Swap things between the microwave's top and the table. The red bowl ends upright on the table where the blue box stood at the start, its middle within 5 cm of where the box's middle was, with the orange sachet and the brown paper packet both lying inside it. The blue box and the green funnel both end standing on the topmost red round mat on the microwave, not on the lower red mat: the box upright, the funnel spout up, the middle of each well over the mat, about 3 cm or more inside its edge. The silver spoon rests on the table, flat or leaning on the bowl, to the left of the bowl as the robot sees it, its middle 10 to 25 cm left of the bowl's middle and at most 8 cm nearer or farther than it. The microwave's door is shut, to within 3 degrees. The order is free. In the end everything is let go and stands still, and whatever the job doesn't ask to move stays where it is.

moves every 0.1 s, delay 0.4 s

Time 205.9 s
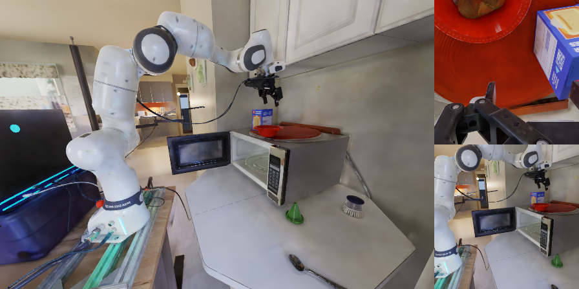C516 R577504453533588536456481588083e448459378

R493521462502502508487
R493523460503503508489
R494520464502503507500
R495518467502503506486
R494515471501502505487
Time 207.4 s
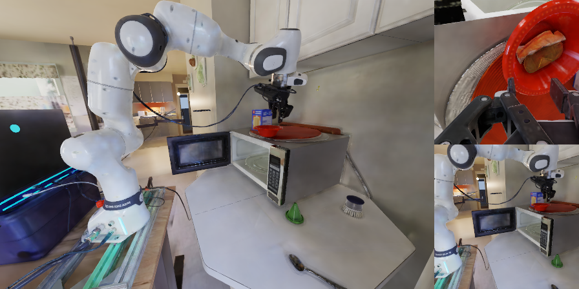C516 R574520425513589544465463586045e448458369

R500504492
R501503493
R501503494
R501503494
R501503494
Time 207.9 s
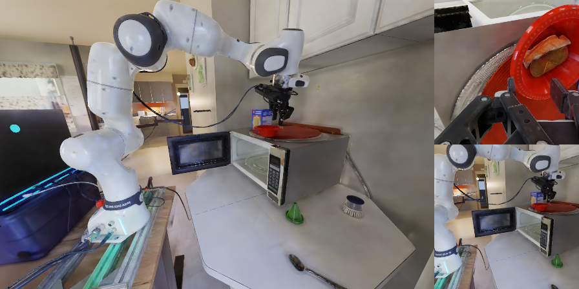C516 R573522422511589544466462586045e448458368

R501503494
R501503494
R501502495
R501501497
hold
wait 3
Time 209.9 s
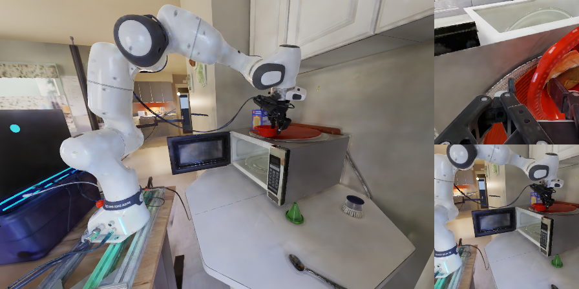C516 R572534422510590543469462587045e448458368

R503501504501499499478
R503502504500499499481
R503502503500499499481
R503502503500499499481
R503502503
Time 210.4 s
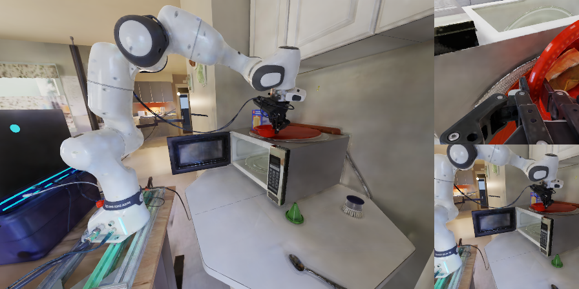C516 R572534423511589543469461587019e448458368

R503502503
R503502503
R503502503
R500489500
R496476496
R493465492
R488455488
R488462488
R490473490
R492485493
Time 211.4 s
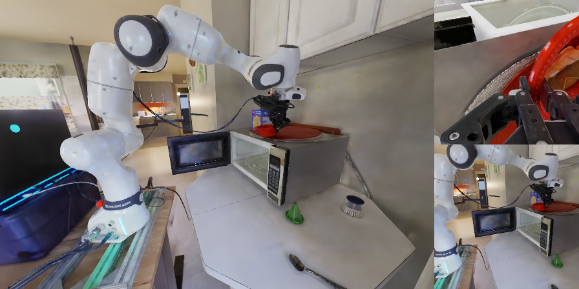C516 R573532423512589544468462587018e448458368

R494493495
R496495496
R498496498
R499496499
R500497500
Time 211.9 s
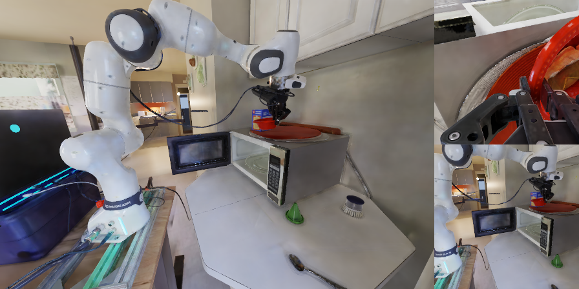C516 R570523421513589543467463587018e444456368

R500497501
R500497501
R500497501
R500497501
R500497501
R500497500
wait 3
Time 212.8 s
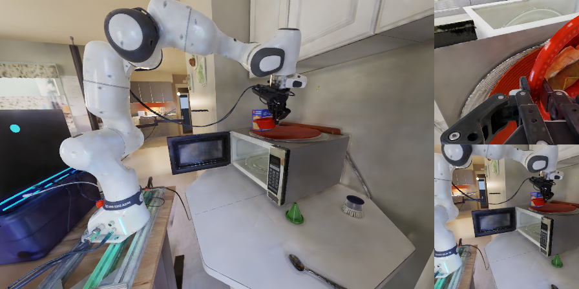C516 R570522420511589544468462587018e444456368

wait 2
R497500486
R494500471
R491500458500502500490
R490501461
R487503460
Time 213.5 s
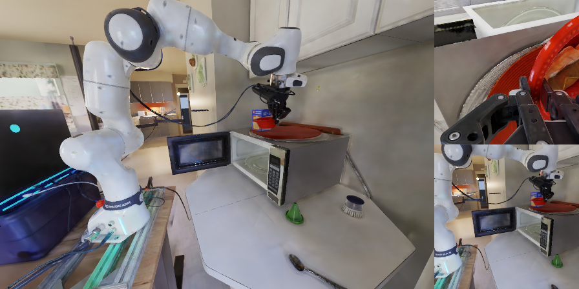C516 R570522420511589544468462587018e444456368

R484505460499501499490
R483506457
R484506464
R483508463500501500490
R482510462
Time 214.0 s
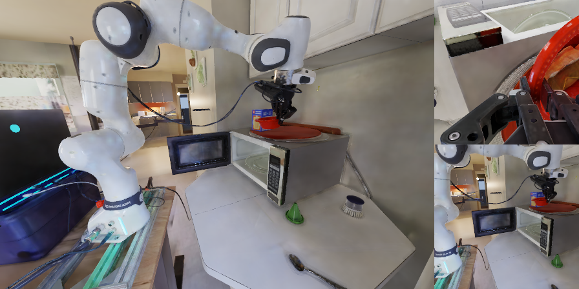C516 R569521406512589544470461587018e441455366

R481512458500502500490
R483511465
R481514465
R480517465499501499490
R478520462
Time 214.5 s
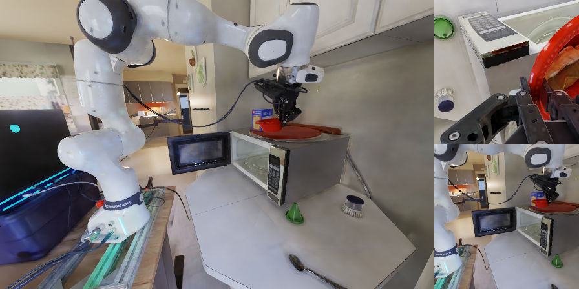C516 R565522392513589544472460587018e436453364

R481518469499501499490
R480521469500502499490
R479525470
R477529467499503498490
R481525473499502498490
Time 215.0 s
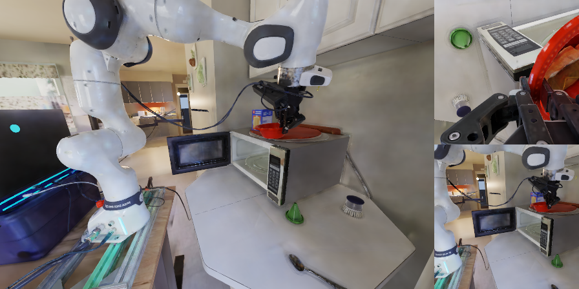C516 R560526377513589544474460588018e432451362

R480528474498503498490
R480531476498503497490
R478536475498503497490
R480532479499502497490
R479534480499502498490
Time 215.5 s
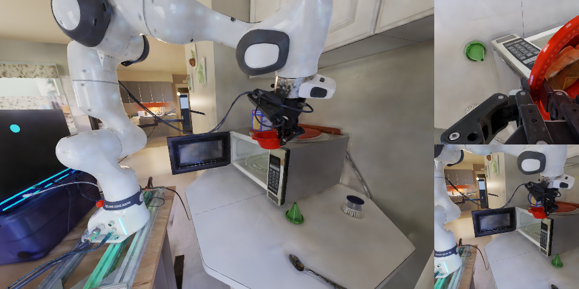C516 R554533366513588545477458588018e429450361

R478536481498502498490
R476540481498502498490
R480534484498502498490
R479535485498502498490
R478537485498502497490
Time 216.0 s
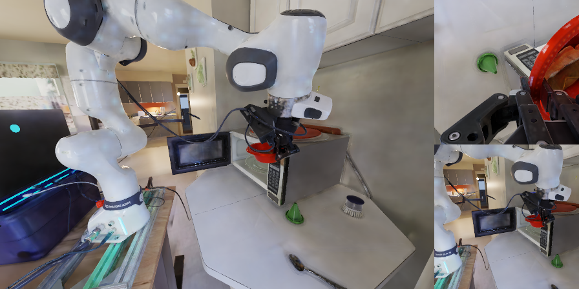C516 R548544358514588546479458588018e427450361

R476541484498502497490
R479535486497502498490
R478537485497502498490
R478538485497502498490
R476543483498502498490
